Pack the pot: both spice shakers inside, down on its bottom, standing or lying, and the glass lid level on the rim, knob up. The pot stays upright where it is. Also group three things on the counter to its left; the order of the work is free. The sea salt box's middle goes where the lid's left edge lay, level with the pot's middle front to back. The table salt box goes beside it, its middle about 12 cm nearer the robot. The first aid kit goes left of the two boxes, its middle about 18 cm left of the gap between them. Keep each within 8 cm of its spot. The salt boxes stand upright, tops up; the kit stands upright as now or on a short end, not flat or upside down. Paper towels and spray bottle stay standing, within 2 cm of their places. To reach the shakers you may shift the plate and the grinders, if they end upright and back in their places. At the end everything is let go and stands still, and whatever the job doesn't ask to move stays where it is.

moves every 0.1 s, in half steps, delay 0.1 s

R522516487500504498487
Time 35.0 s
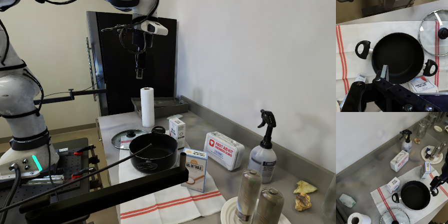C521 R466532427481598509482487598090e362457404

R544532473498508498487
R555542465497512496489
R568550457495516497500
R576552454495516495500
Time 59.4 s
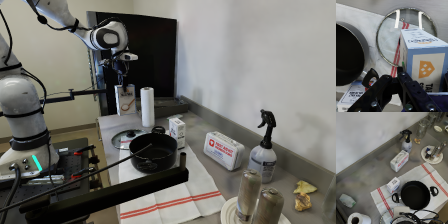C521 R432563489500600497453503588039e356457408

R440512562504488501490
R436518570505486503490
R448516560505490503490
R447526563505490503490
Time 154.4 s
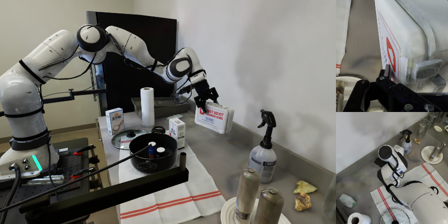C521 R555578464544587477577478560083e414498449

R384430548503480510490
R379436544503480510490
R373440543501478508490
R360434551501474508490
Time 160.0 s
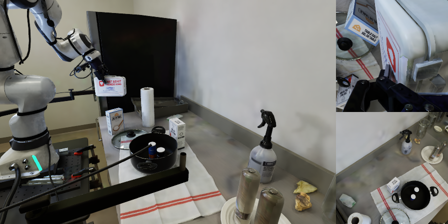C521 R398562539543589517501481598083e362458418

R436574530502482502490
R442580531503482504490
R445590535503482504490
R452578527503484504490
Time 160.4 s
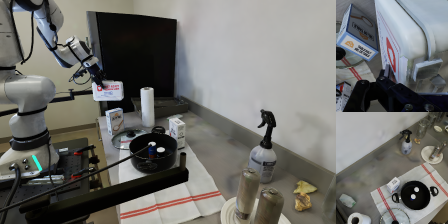C521 R392571544542588519496481598083e361459426

R466582529503484504490
R481584533503484504490
R492588540503482504490
R495574535503486504490
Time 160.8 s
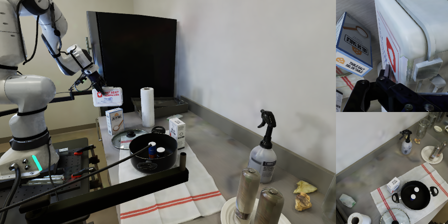C521 R390583547541589521490481598083e361462434

R508576537503486504490
R516576540503486504490
R525580543505484503490
R518572538503484504490
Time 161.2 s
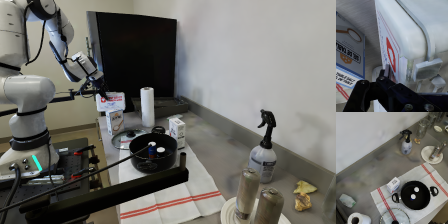C521 R395591551541588524487480597083e361465442

R518590540501484504490
R500500500500500500490
R500500500
R493480491
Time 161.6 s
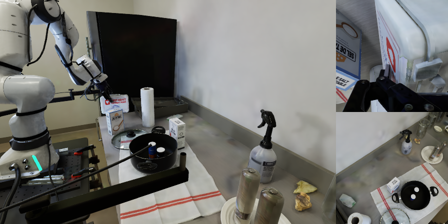C521 R400595551542588522488481597083e362467446

R487478492
R484484490
R482490489
R482492487
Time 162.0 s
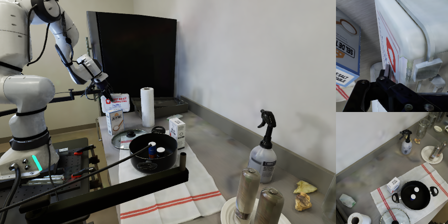C521 R400593552542588523488480597083e362467445

R482494487
R482496487
R484498486
R488500490
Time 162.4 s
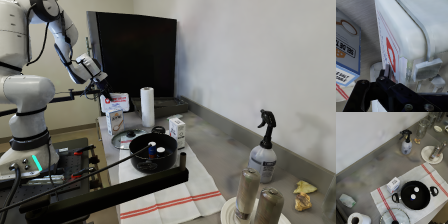C521 R399592551542588523488480597083e362466444

R493500493
hold
hold
R503502504
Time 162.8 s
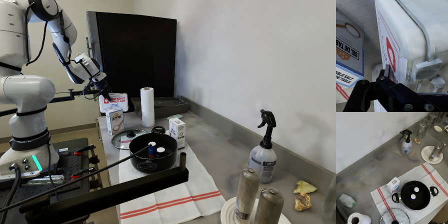C521 R398592550541588523488480597083e362465443

R503502504
R509504503498492500490
R517508504498486500490
R523512503500480500490
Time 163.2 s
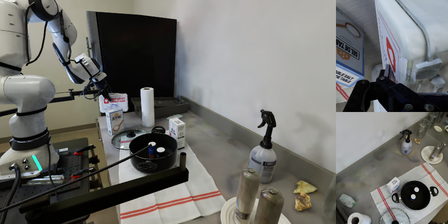C521 R398592550541588523486482597083e362465443

R527514502502478502490
R527520506503478504490
R527522508504478501490
R526524512504478501490
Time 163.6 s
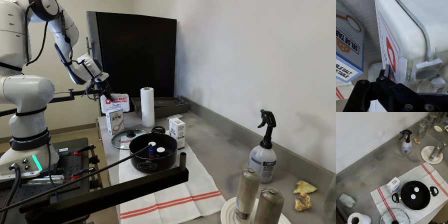C521 R401594549538589526477482596083e364466443

R524528515504478501490
R522528515504482501490
R523530517504484501490
R521530519504484501490
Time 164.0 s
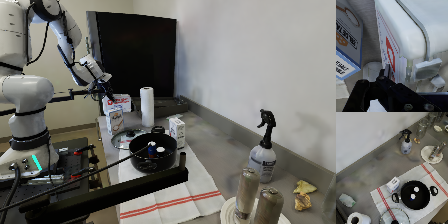C521 R403596549536589528471482594083e365466444

R521532521504484501490
R524532523504484499490
R524530525504486499490
R524528527504486499490
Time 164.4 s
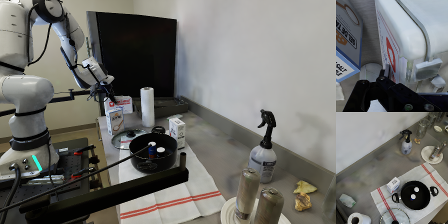C521 R405599549533589530466482592083e367468446

R523528531504488499490
R523530533504488499490
R523532533504490499490
R521532533506490501490
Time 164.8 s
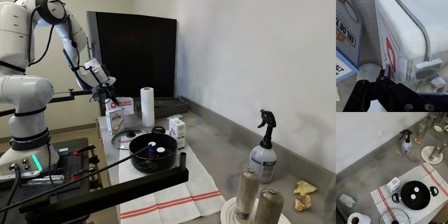C521 R407601550532590530463482591083e368469449

R521532533506492501490
R521534531506492499490
R521534531504494499490
R521536531504494499490
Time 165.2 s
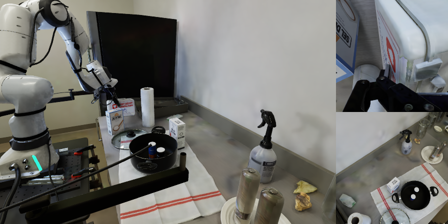C521 R408604552532590531462482591083e369471452

R519534532504496499490
R517534532506496501490
R517536532506496501490
R519536530506496501490
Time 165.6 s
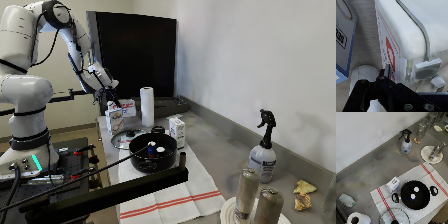C521 R409607553532590531461482590083e369473455

R519538530506496501490
R516536528506496499490
R514536528506498499490
R512538528
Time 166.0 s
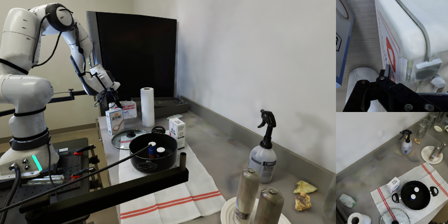C521 R411610555532590531460482590083e370476458

R508538529
R506540529
R506538527
R506536525
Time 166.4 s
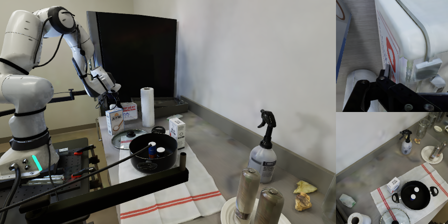C521 R411614556532590531461482590083e370478461

R506534523
R506534523
R506534523
R506534523
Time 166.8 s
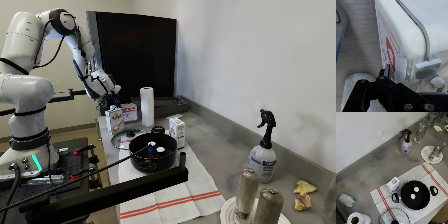C521 R411616557532589531461482590083e369480463

R505530521
R507524519
R507520517
R507516517
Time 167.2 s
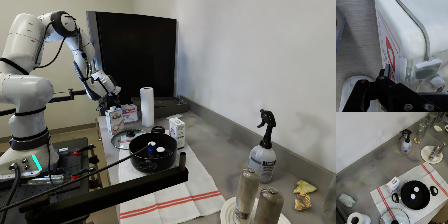C521 R411618558532589531461482590083e369482465

R506514515
R506514515
R506514513
R504512512
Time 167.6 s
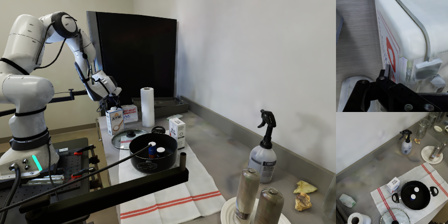C521 R412619558532589533460481590083e369483466

R501506508
R499502506
hold
hold
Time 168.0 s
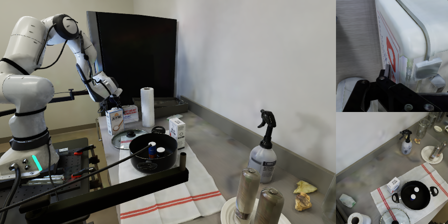C521 R412620560532589534460480589083e369484467

R499498494
R499498494
R499498494
R499498494
R499498494
R499498494
R499498494
R499498494
R499498494
R499498494
R499498494
R499498494
R499498494
R499498494
R499498496
hold
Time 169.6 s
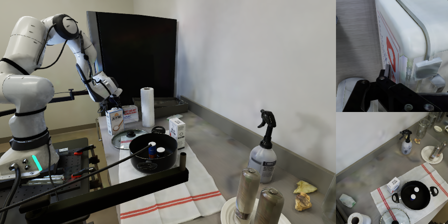C521 R412620560532589534460480589083e369484467

hold
hold
hold
hold
R500498502500498500514
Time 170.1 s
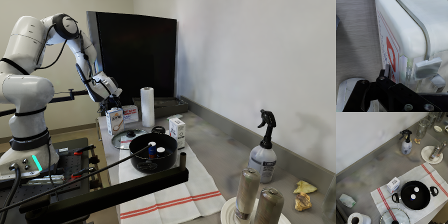C521 R412620559531589534460480590083e369484467

R498498502500498500507
R498498502500498500507
R498498502
R510480502
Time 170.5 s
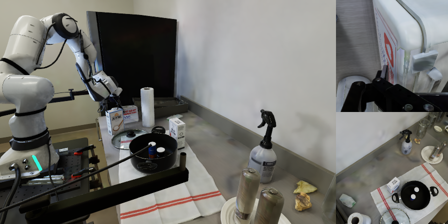C521 R412618560532588535460479589090e369483466

R523458505
R547428491494500501500
R565406478494500501500
R561428446491500505500
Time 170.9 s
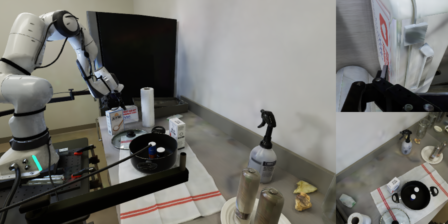C521 R418609562531588536460478589090e374479460

R548460416487500508500
R531492396483498511500
R511512413485498510500
R507520414485498510500
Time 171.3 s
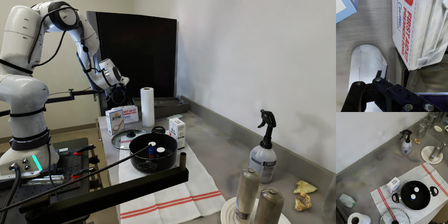C521 R427601551529590533460481589090e380473450

R509520412484500513500
R514522403482500515500
R510518422486500512500
R514512417486500512482
